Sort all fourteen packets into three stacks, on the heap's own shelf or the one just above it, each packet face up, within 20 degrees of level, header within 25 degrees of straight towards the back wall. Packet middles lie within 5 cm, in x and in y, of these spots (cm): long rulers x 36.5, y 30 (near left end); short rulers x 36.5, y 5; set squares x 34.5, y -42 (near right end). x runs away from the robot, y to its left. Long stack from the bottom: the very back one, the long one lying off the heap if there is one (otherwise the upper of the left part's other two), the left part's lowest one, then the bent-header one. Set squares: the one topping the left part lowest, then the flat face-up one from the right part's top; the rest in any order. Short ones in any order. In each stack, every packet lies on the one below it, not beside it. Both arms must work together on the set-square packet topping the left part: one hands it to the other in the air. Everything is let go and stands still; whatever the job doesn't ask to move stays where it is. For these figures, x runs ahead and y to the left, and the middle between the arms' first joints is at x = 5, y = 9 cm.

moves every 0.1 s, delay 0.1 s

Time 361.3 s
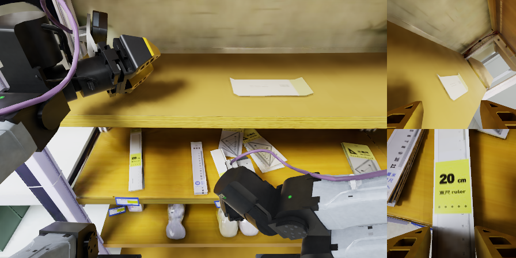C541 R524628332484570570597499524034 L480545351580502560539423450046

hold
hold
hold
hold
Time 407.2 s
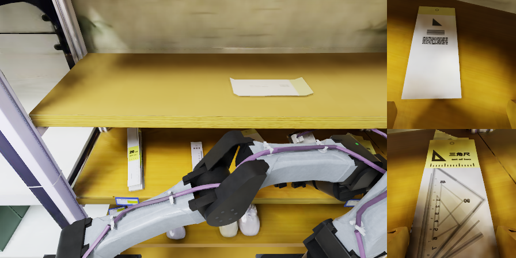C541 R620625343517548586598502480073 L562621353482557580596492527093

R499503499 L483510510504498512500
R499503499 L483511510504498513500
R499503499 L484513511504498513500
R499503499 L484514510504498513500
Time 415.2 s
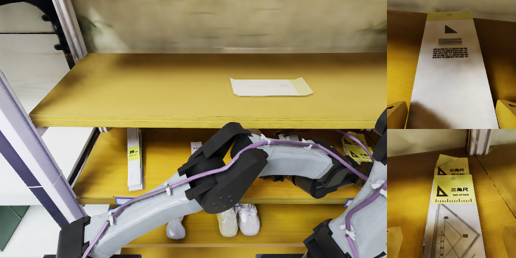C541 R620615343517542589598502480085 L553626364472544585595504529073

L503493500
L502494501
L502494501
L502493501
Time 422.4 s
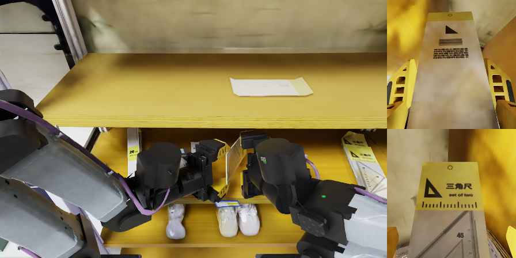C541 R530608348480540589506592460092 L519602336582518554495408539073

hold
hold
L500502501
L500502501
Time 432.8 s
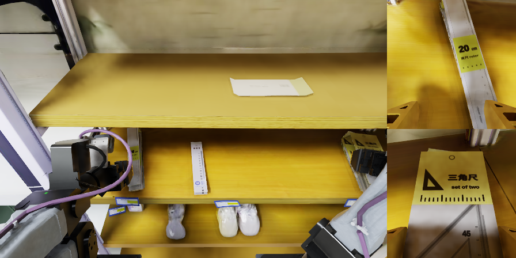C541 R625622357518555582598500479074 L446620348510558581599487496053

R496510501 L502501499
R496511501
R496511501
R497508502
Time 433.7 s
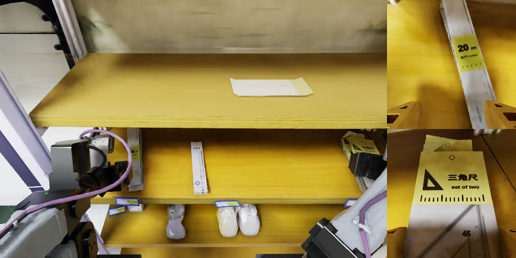C541 R624626357516557580598502479074 L446620348511558581599487496053

R497502502
R497503501
R497503500
R497503499
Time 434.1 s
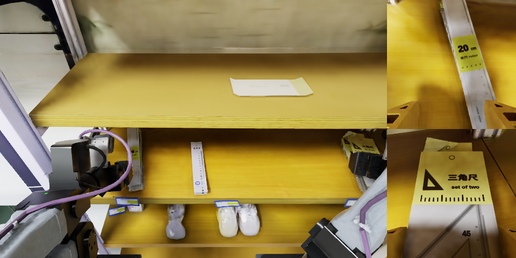C541 R624625357517556581598501479074 L446620348511558581599486496053

R496502499
R496502499
R498501499
hold
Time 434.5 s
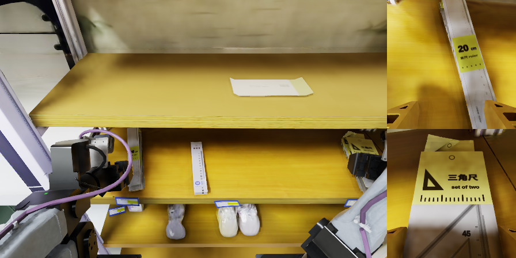C541 R624626357516557581598501480074 L446620348511558581599486496053

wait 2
R499500500501500500490 L499498498
R499500500502500500490 L499496496
R499501500503500500490 L499493493
R500501500504500500490 L499490492
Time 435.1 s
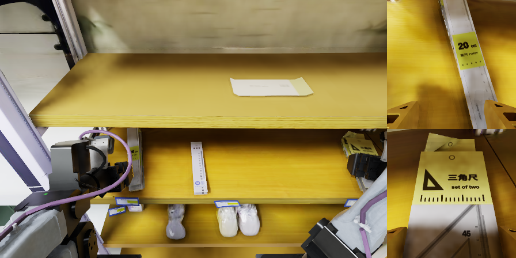C541 R623626357516556581598501479074 L446620347511558581599486496053

R501500501504500500490 L498487490
L497483489
L497480487500501500500
L497479484
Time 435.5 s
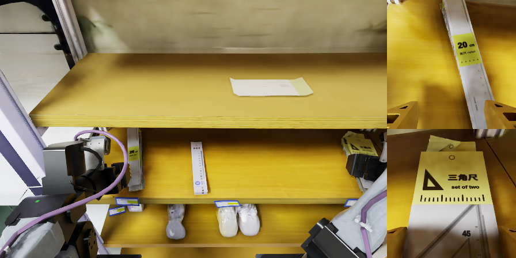C541 R623627358516554583598501480074 L445617344511557582599485497053

L498481482
L500484482499503501500
L501487484498503501500
L502490488498503501500
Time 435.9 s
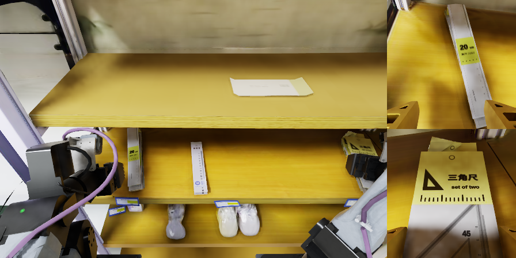C541 R623627358516553583598502480074 L444612340510556582599485499053

L502490490499503501500
L502488491501503502500
L500485491502503502500
L500484492502503502500
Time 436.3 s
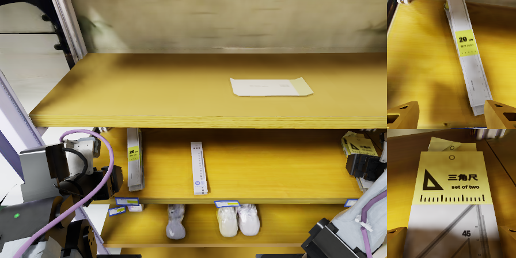C541 R623627358516553583598502480074 L444612337511558581599484498053

L500484491502503502500
L503486492502504502500
L504487495502504502500
L504489497502504502500
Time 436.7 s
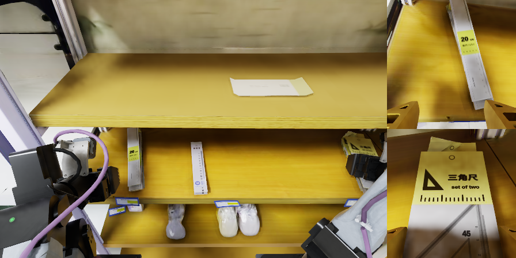C541 R623627358516553583598502480074 L443610335510558581599485499053

L503489498502503502500
L502489499502502502500
L501488500503502502500
L501490500503501501500
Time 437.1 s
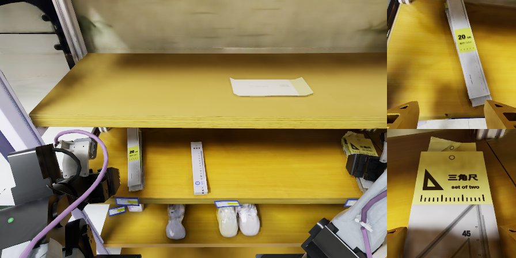C541 R623627358516553583598502480074 L443610334511558581599485497053

L501494500
L500498500
hold
hold
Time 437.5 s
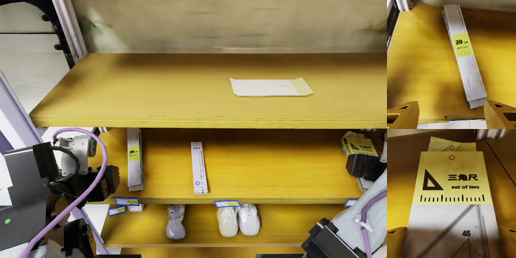C541 R623627358516553583598502480074 L444608334512556582599486496053

hold
R500501499
hold
R500501500500500500514
R499501500499500500505
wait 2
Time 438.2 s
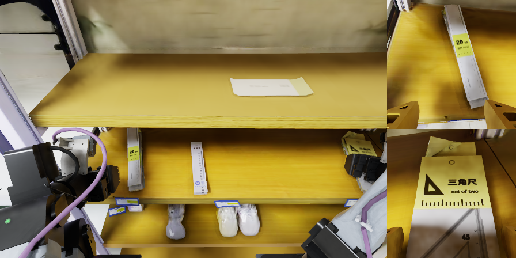C541 R623627358516553583598502480081 L444608334511556582599486496053

hold
hold
hold
R500501500500500500512
R500501499500500500512
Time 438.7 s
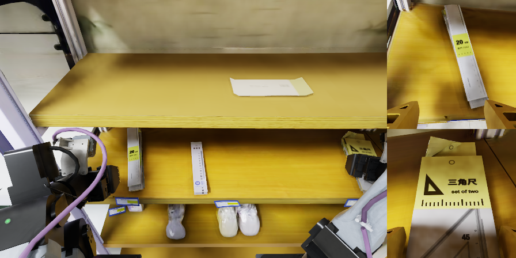C541 R623627358516553583598502480081 L444608334511556582599486496053

R500501499500500500507
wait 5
R500493499
R500486499502500499500
R499478495503500499500
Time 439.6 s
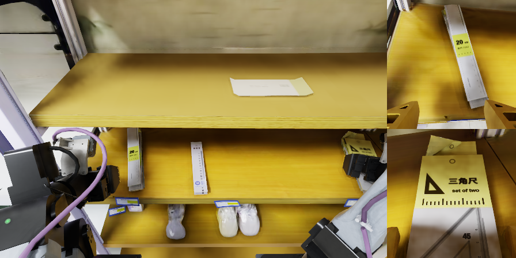C541 R623627357516553583598503480090 L444608334511556582599486496053

R499470492504500498500
R497466487505500498500
R495469484505499499500
R491475481504498500500
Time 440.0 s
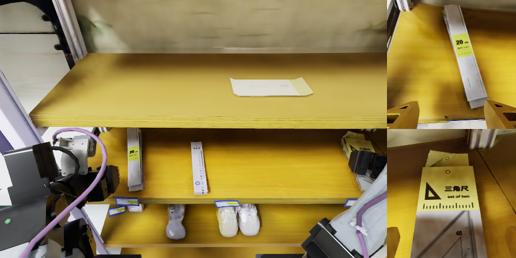C541 R624620355519550584597501478090 L444608334511556582599486496053

R490478480504497501500
R489482484503496501500
R489486489503496500500
R489489492502496500500
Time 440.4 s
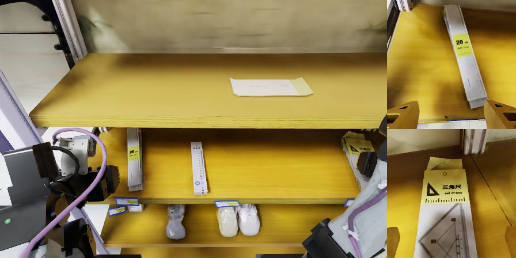C541 R624615349520548586597502477090 L444608334511556582599486496053

R490489493502497500500
R493488492502497499500
R493488493503497499500
R494490495502498499500
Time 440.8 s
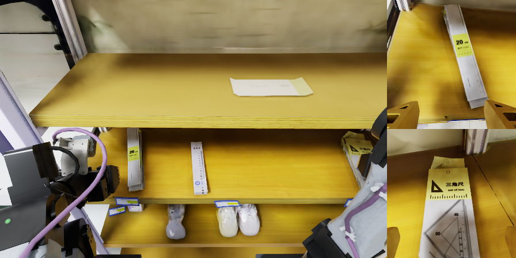C541 R622613346518547586597502478090 L444608334511556582599486496053

R494491498502498499500
R494491500502498499500
R495492500502498499500
R496492500
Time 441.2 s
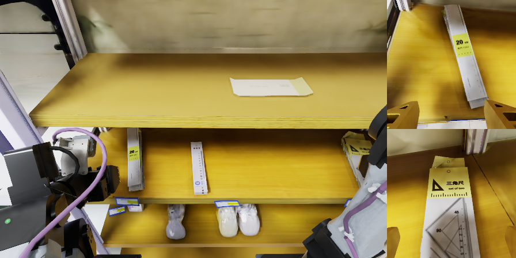C541 R622613345518547586597503478090 L444608334511556582599486496053

R496491500502498499500
R497492500
R498495500
hold
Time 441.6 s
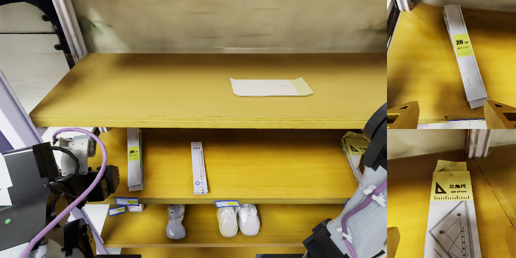C541 R621611345517545587598502479090 L444608334511556582599486496053

hold
hold
hold
hold
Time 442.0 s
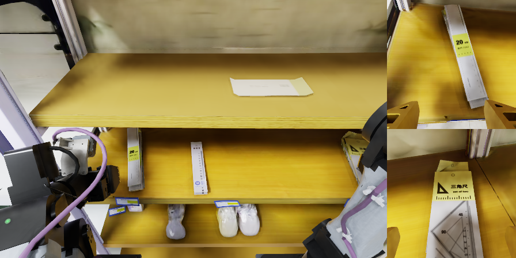C541 R620611345517545587598503480090 L444608334511556582599486496053

hold
hold
hold
hold
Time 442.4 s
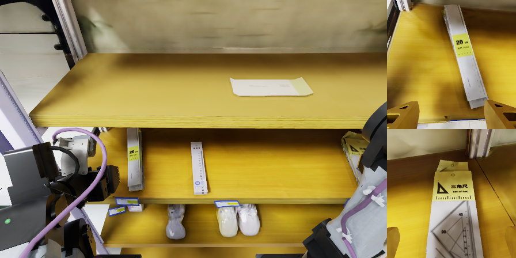C541 R620611345517545587598503480090 L444608334511556582599486496053

hold
hold
hold
hold
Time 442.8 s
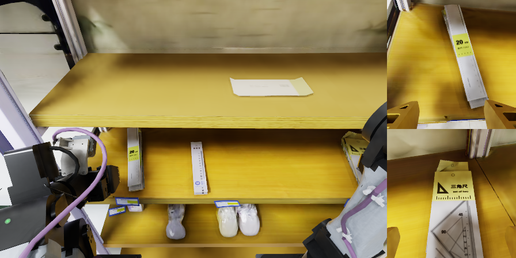C541 R620611345517545587598503480090 L444608334511556582599486496053

hold
hold
hold
hold
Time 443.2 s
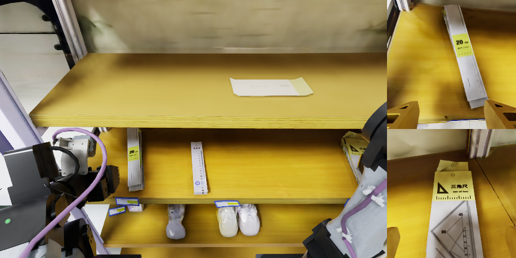C541 R620611345517545587598503480090 L444608334511556582599486496053

done
